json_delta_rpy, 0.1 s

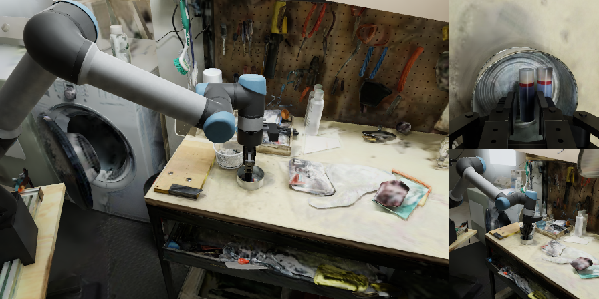R 737 -143 31, -8 -18 -98, -41 -89 20, 18. Camera 391 -807 668, 30 75 -59, 93 -37 0

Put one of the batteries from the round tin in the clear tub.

{"arm": {"position": {"x": 1.2, "y": 0.2, "z": -0.8}, "rotation": {"roll": 1.5, "pitch": -0.7, "yaw": 0.0}}}
